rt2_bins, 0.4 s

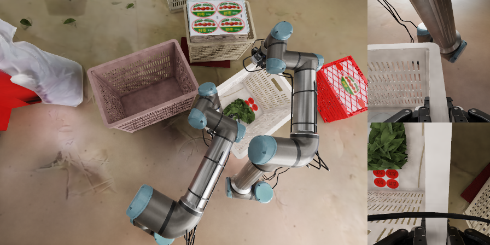R 707 -535 334, 9 -17 -98, 96 27 4, 26. L 380 -169 338, -62 -17 -77, -27 96 0, 27. Camera 354 81 1186, 19 -9 -98, -35 -94 2

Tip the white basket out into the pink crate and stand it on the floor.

0 115 136 140 130 122 125 255 118 138 135 131 122 126 254
